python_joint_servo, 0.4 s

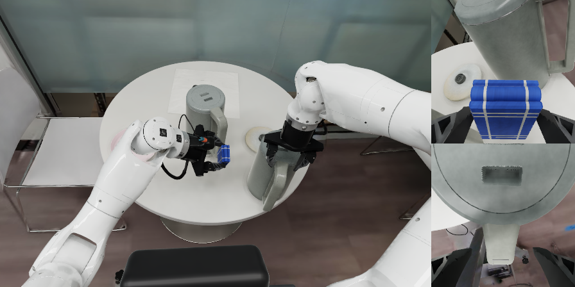R joints 45 -53 -61 -89 -161 51 -61, 408 -254 258, -13 3 -99, -23 -97 0, 58. L joints 54 -77 -59 -88 19 23 -69, 489 -94 198, 22 -76 -62, -94 0 -34, 51. Camera 7 4 870, 62 -9 -78, -6 -100 7
right.servo_j([0.783, -0.917, -1.063, -1.558, -2.809, 0.889, -1.066])
right.gripper.move(0.058)
left.servo_j([0.942, -1.346, -1.023, -1.528, 0.333, 0.395, -1.205])
left.gripper.move(0.051)

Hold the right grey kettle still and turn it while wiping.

right.servo_j([0.718, -0.934, -1.060, -1.507, -2.796, 0.913, -1.060])
right.gripper.move(0.051)
left.servo_j([0.941, -1.344, -1.020, -1.529, 0.329, 0.396, -1.202])
left.gripper.move(0.011)
